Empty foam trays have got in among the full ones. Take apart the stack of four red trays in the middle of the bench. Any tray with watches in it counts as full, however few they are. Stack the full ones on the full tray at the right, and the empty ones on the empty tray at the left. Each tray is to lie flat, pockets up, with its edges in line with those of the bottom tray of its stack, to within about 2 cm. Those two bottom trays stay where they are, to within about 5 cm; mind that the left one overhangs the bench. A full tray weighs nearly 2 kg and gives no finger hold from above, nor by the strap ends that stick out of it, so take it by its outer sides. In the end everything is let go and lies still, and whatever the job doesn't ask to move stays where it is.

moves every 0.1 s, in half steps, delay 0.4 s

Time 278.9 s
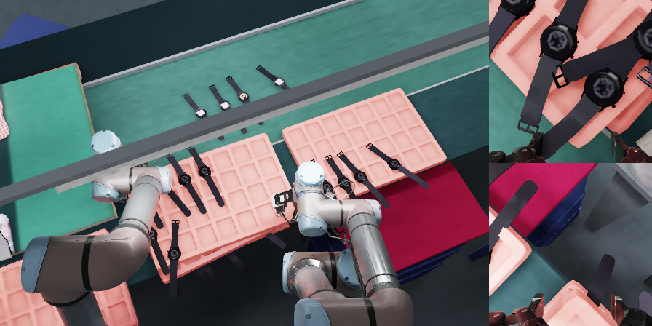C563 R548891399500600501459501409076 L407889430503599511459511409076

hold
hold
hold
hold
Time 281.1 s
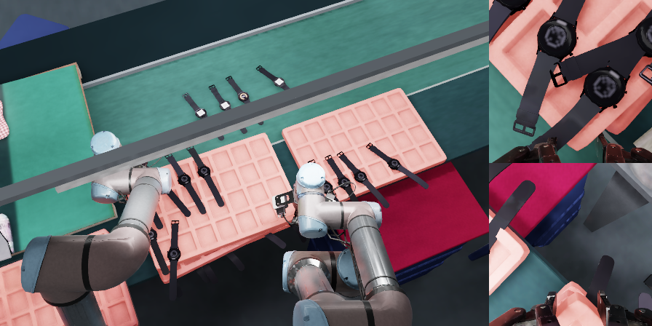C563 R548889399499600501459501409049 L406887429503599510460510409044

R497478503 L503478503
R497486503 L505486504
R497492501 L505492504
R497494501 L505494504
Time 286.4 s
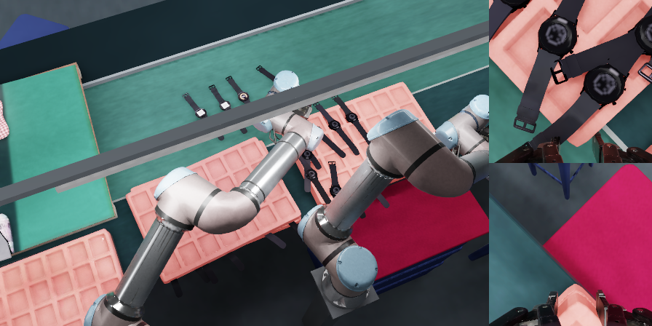C563 R680895457500600501461500408046 L537895486504600509462510408037

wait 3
R499500502500500500531 L503500499500500500540
R499502502500500500532 L503502499500500500540
R499502502500500500532 L503502499500500500540
R499502502500500500532 L503502499500500500540
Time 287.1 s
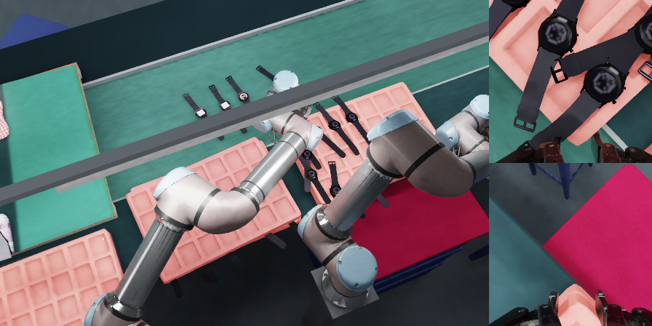C563 R681895458500600501461500408045 L537895486504600509462510408036

R500490500500500500531 L503488499500500500536
R501480498500500500514 L500474500500500500519
R501446498 L498434499
R501414498 L498394499
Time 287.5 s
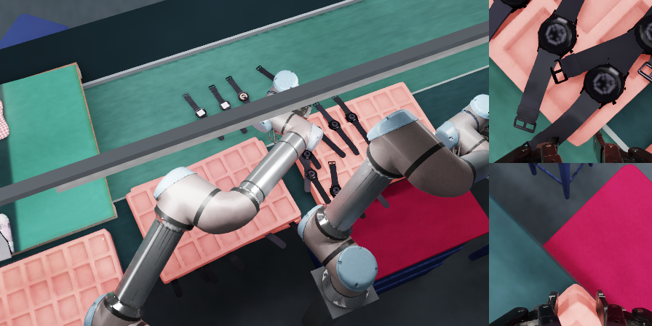C563 R680895458500600501461500408062 L537895486504600509462510408058

R501388498 L471376465500488500500
R501372498 L442368429497476501500
R501386498 L408398387496462500500
R501404498 L381434352494452500500
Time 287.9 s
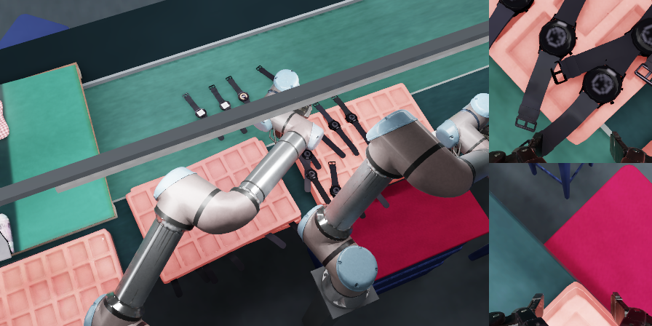C563 R680891458499600501461500408076 L537891486504600509462509408076

R501436498 L363462332494444500500
R501460498 L351482319494440500500
R501478498 L347492313494440500500
R501488498 L344496310494438500500
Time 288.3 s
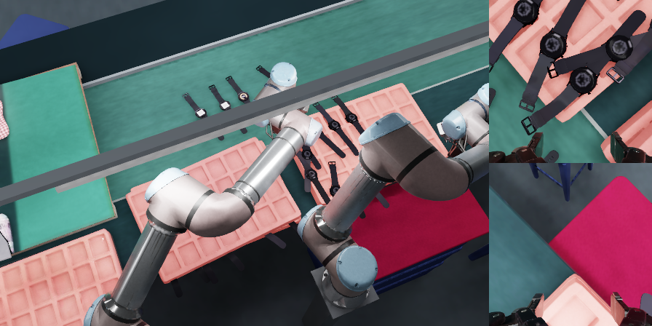C563 R680877458499600501461500408076 L530876477503600508472508404076

R501494498 L345498308494438500500
L345500308494438500500
L345500308494438500500
L345502308494438500500
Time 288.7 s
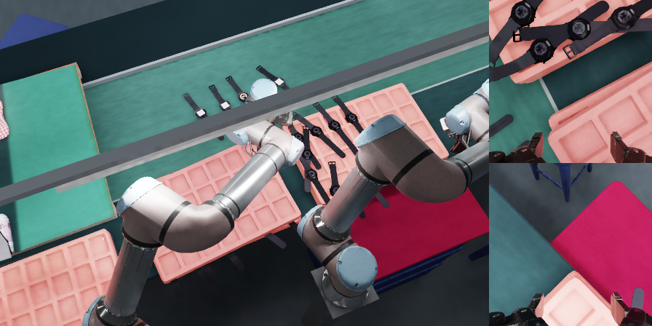C563 R680873458499600501461500408076 L512874455501600505496505400076

L356502323494442500500
L369502339494448500500
L397502372496458500500
L421500403496468500500
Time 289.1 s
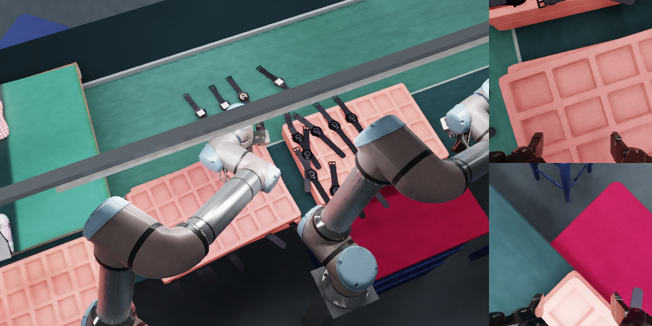C563 R680872458499600501461501408076 L494874432500600503522503402076

L448500438497480501500
L469500464498488499500
L484500481500494500500
L491500490
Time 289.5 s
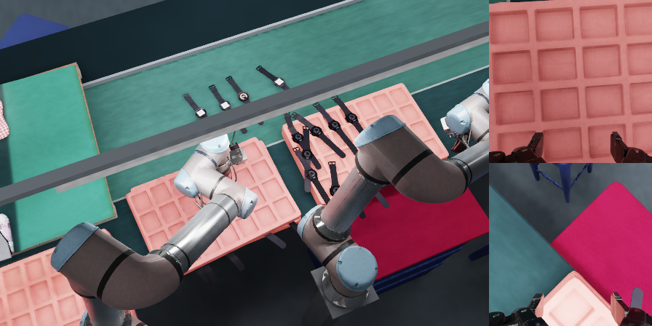C563 R680872458500600501461501408076 L479874414500600501541501409076

L495500496
hold
hold
hold
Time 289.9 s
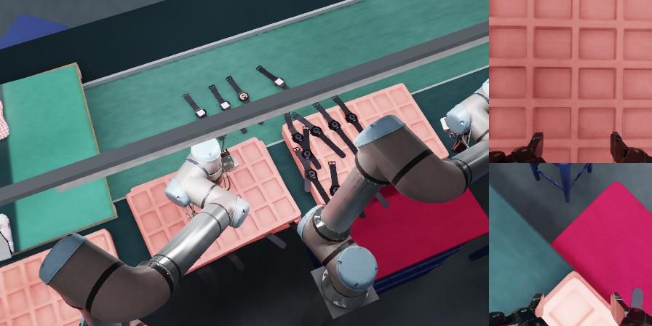C563 R680872458500600501461501408076 L476874410500600500545500411076

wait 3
L500512500500500500460
L500526500500500500460
L498560499502500501460
L498592499
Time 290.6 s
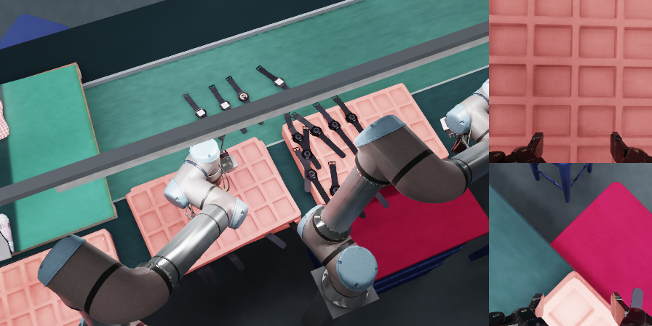C563 R680873458500600501461500408076 L475874409500600500546500411076

L498604499502500501473
L498606499502500501488
L501590498
L501574498
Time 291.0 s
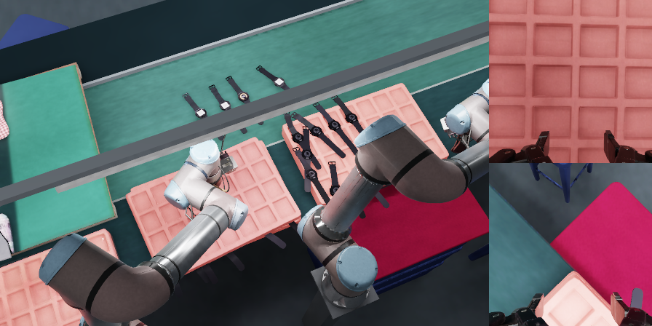C563 R680873458499600501461500408076 L475878410500600501546501411048

L501550498
L501532498
L501518498
L501510498
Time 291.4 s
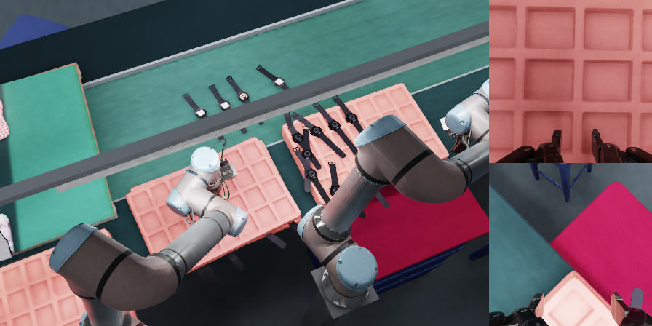C563 R680873458499600501461500408076 L475889410499600502546502411037

L501504498
hold
hold
hold
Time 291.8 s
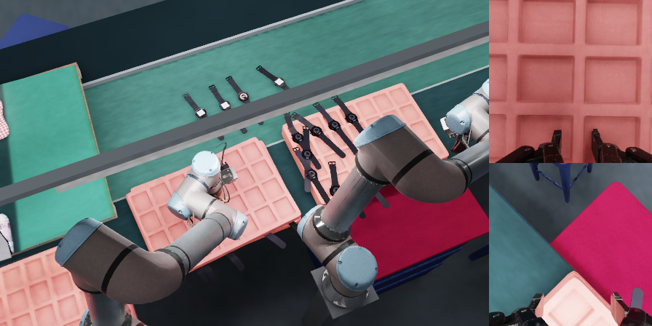C563 R680873458499600501461500408076 L475893410499600502546502411037

hold
L500498500500500500464
L500498500500500500464
L501498503501500498464
hold
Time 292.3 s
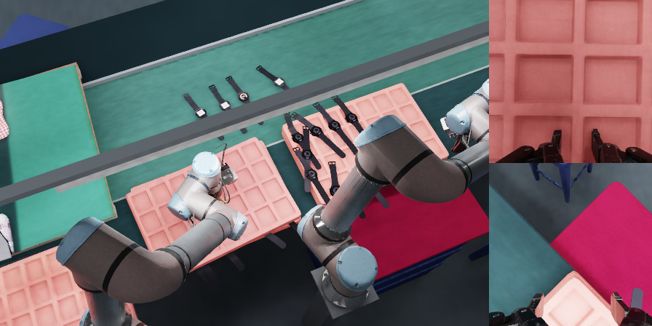C563 R680873458499600501461500408076 L475894409499600502546502411037

L501498503501500498476
L501500503500500500486
L499500502500500500486
L500500500500500500486
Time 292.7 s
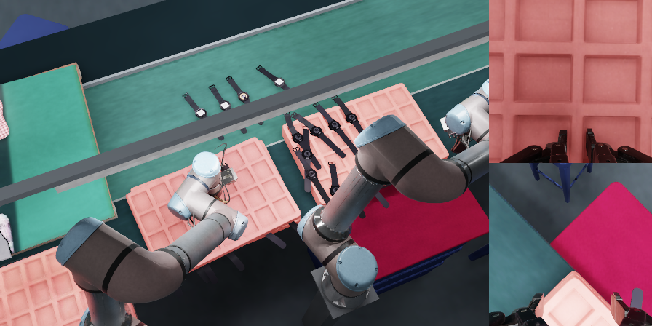C563 R680873458500600501461500408076 L475894409499600501546502411019

L500494500
L498488499
L498470499
L498452499
L500438500
L501430498
L501438498
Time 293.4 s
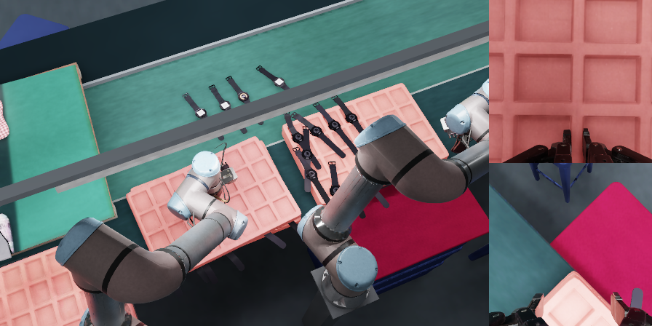C563 R680873458500600501461500408076 L475893410500600502546501411015

L501448498
L501466498
L501478498
L501488498
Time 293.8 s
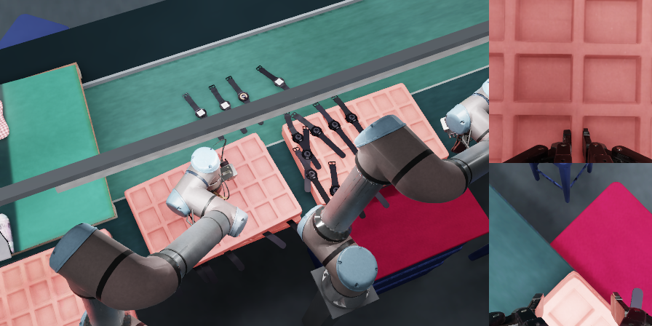C563 R680873458500600501461500408076 L475886410500600502546501411015

L501494498
hold
hold
hold
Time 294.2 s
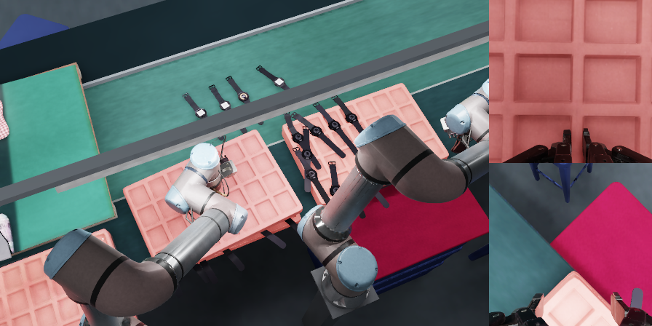C563 R680873458500600501461500408076 L475881410500600502546501411015

hold
L487498495
L474498489
L435494474
L398492459500502500490
L354486439
L320484423500504500490
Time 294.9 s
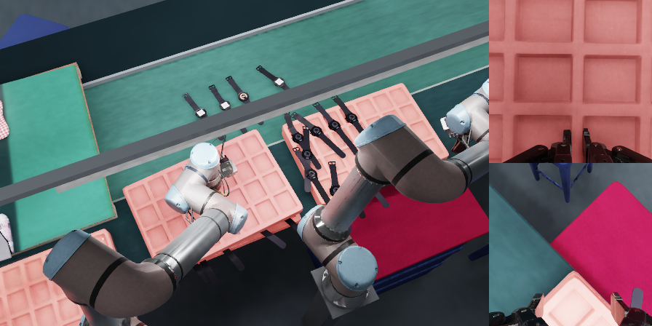C563 R680873458500600501461500408076 L475880409500600502546502411015

L298482407
L285482398497504501490
L279484389
L280486383
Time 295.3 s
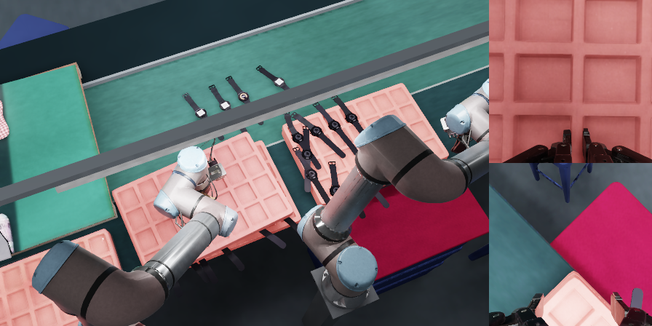C563 R680873458500600501461500408076 L462879404500600502545502411015

L282488377498504499490
L284492372
L287494366
L289496361498504499490
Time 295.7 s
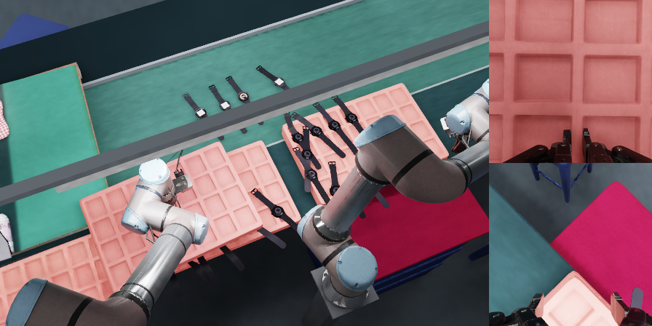C563 R680873458500600501461500408076 L439877394500600501544501410015

L294498354
L297500351
L302504344500504500490
L305506341
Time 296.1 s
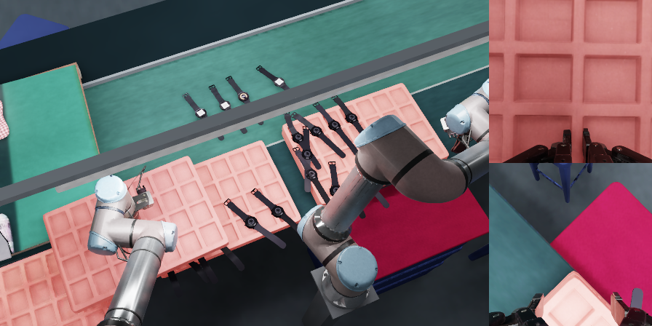C563 R680873458500600501461500408076 L409875378500600501543501410015

L309510337500504500490
L314512332
L318516331498504499490
L322520331
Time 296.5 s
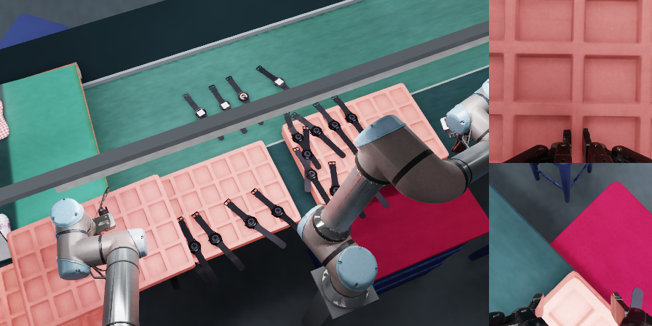C563 R680873458500600501461500408076 L385875360500600501541501409015

L354542359
L384562386
L423566424
L454564453
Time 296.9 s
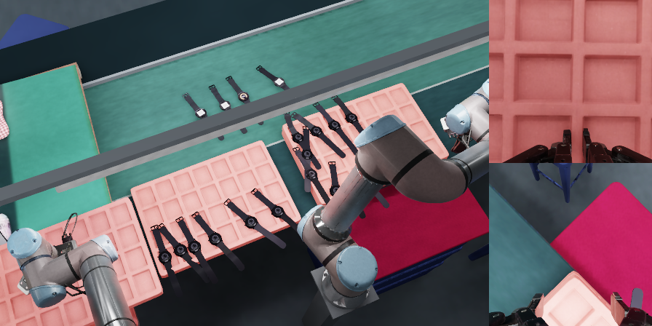C563 R680873458500600501461500408076 L362876341500600500540500408015

L476554473
L489546485
L495532491
L499522493
